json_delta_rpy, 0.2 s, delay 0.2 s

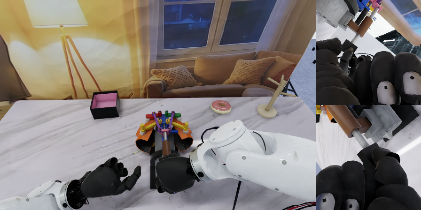R 336 -37 179, 49 2 -87, 5 -100 0, 10, tips -49 -119 188, -39 -136 194, -50 -116 104, -25 -109 113, -14 -106 108. L 334 69 186, 44 -80 -40, 2 -44 90, 47, tips -30 109 212, -15 158 215, -23 116 122, -2 109 119, 11 106 111. Camera 88 -19 703, 71 2 -70, 1 -100 -2

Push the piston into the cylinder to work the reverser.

{"right": {"position": {"x": 2.5, "y": -0.2, "z": -0.6}, "grip": 0.00}, "left": {"grip": 0.51}}
